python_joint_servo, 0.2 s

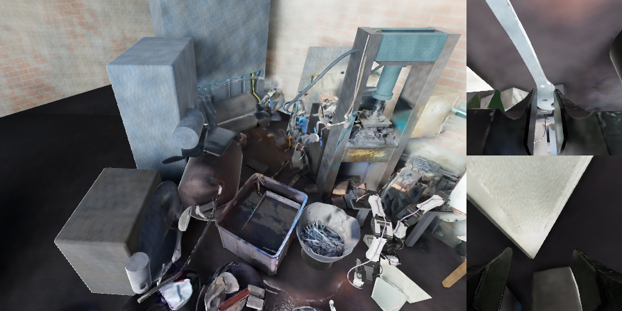R joints 119 185 81 23 -10 -60, -143 35 45, -22 5 -97, 2 100 5, 71. L joints 167 173 96 -26 0 10, -300 292 142, 22 -4 -97, 38 92 5, 20. Camera -1257 1092 1836, 78 5 -62, 6 -100 0
right.servo_j([2.071, 3.232, 1.414, 0.402, -0.173, -1.046])
right.gripper.move(0.071)
left.servo_j([2.922, 3.028, 1.682, -0.450, 0.006, 0.182])
left.gripper.move(0.020)

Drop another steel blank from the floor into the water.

right.servo_j([2.075, 3.237, 1.408, 0.369, -0.170, -1.033])
right.gripper.move(0.072)
left.servo_j([2.982, 2.821, 1.830, -0.852, -0.012, 0.275])
left.gripper.move(0.000)
